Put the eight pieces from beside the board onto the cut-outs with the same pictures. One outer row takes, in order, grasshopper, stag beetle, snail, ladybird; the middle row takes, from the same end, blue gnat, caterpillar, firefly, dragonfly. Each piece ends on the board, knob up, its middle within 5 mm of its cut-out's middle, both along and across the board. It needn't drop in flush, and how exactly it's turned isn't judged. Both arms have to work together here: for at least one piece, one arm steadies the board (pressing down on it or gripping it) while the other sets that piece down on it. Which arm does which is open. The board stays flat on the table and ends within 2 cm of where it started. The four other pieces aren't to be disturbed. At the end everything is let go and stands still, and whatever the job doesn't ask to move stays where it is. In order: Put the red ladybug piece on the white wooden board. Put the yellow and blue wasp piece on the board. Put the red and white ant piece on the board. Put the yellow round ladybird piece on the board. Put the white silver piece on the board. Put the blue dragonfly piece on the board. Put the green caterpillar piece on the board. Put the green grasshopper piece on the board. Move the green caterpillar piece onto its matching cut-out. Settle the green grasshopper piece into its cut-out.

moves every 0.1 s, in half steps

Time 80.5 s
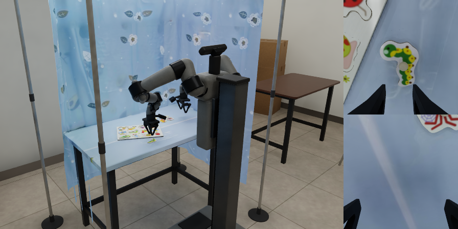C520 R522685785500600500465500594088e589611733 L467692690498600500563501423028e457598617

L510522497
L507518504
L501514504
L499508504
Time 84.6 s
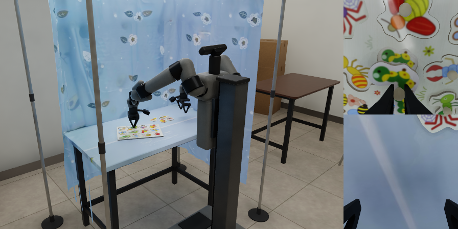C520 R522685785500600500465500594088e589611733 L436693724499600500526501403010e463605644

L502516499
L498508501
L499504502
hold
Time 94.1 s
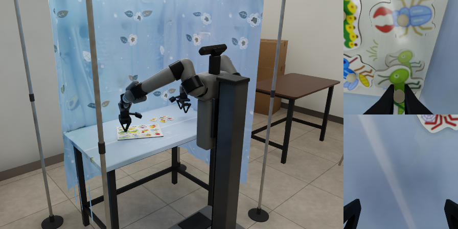C520 R522685785500600500465500594088e589611733 L424691704498600501532502405011e457601628

L502518493
L503522495
L500520494
L503514497
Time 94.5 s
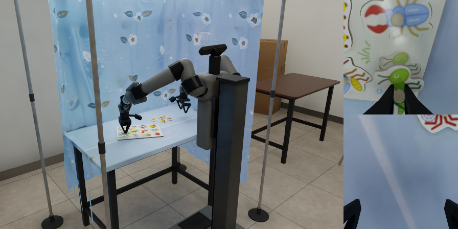C520 R522685785500600500465500594088e589611733 L424694702499600500533500406011e457602628

L502508499
L500504500
L500504500
hold
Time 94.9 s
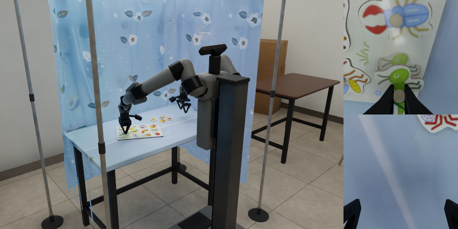C520 R522685785500600500465500594088e589611733 L424694702499600499533500406011e457603628

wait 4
L502504499500502500500
L502510501
L502518501
L504522501
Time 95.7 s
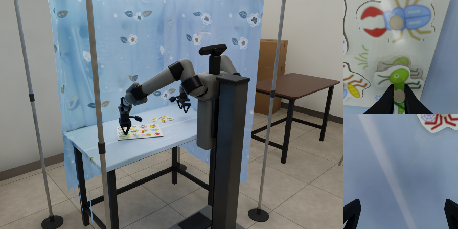C520 R522685785500600500465500594088e589611733 L424697702499600499532500405011e458604629

L502518499
L502514499
L500510500
L502508501
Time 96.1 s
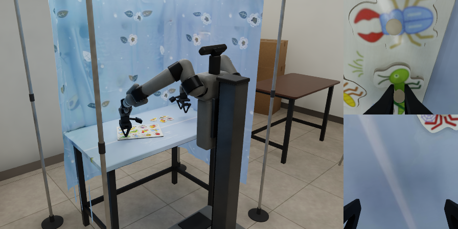C520 R522685785500600500465500594088e589611733 L425699702499600499532500405011e458606629

L502504501499502498519
L500500500500502500519
L498498499500500500513
L499500498
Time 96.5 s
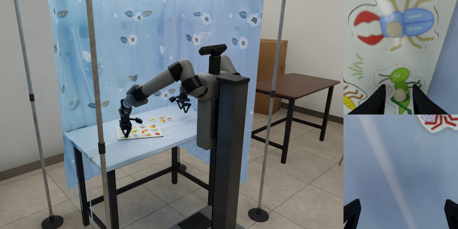C520 R522685785500600500465500594088e589611733 L425700703499600500531500405028e458606630

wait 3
L500490500
L500480500
L502466501
L499454498500502500500
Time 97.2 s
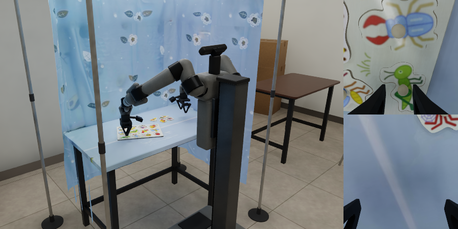C520 R522685785500600500465500594088e589611733 L426696704499600501530501405028e458604628

L512452492498514501540
L524452491498526501540
L551454489499550498540
L564454490499566498529
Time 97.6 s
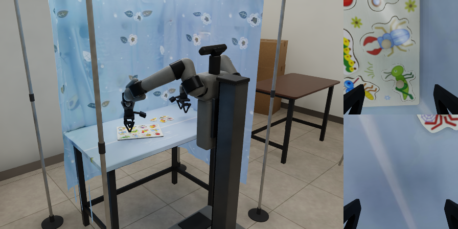C520 R522685785500600500465500594088e589611733 L433687703500600501505501400077e457597624

L569456486499574502518
L569460486499574502507
L557466490501562502500
L544472494501550502500
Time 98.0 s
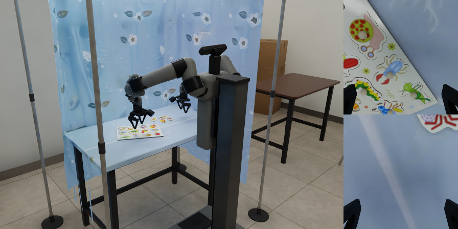C520 R522685785500600500465500594088e589611733 L447680701500600500459500409089e457592622

L524482495500530500500
L512488499500514500500
L504494499
L499496498
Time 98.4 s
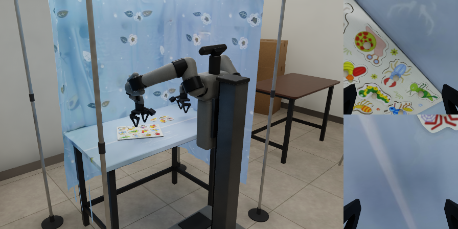C520 R522685785500600500465500594088e589611733 L449678700500600500450500413089e457590622

hold
hold
hold
hold
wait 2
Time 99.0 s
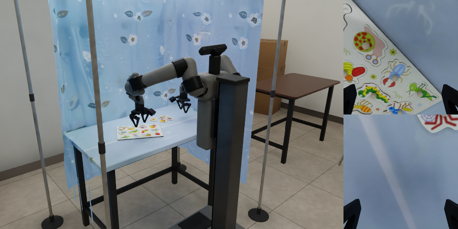C520 R522685785500600500465500594088e589611733 L449678700500600500450500413089e457590622

hold
hold
hold
hold
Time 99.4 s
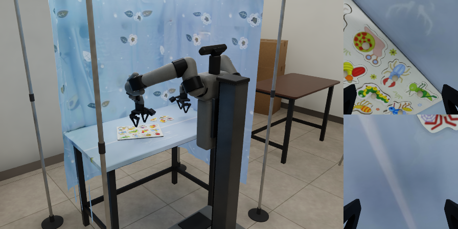C520 R522685785500600500465500594088e589611733 L449678700500600500450500414089e457590621

hold
hold
hold
hold
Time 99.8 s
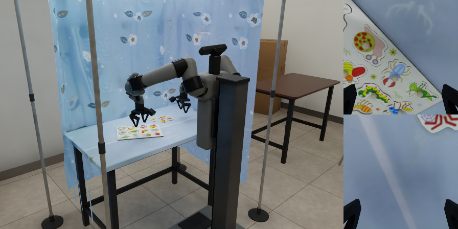C520 R522685785500600500465500594088e589611733 L449678700500600500450500414089e457590621

hold
hold
hold
